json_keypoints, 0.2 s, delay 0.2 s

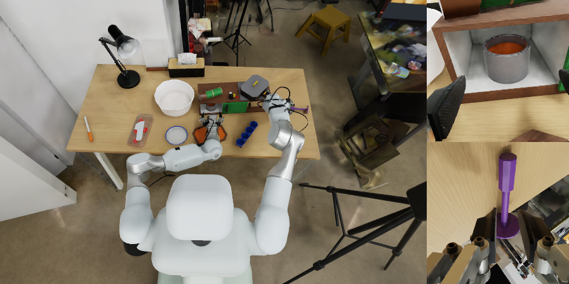R 774 -500 57, 45 -60 -67, 82 -4 58, 24. L 721 -17 69, 96 4 -27, 4 -100 0, 84. Camera -146 -24 1243, 50 -1 -87, 2 -100 2
{"right": {"points": [720.2, -427.7, 136.4, 755.9, -498.8, 43.9, 791.5, -500.3, 69.1]}, "left": {"points": [606.0, -22.2, 101.5, 723.4, -69.6, 68.7, 719.1, 34.6, 68.3]}}

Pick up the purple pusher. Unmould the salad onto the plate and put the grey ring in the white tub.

{"right": {"points": [743.3, -452.9, 107.7, 777.4, -524.2, 14.7, 813.4, -526.6, 40.2]}, "left": {"points": [665.3, -20.6, 83.4, 782.6, -68.3, 50.6, 778.5, 35.8, 49.9]}}
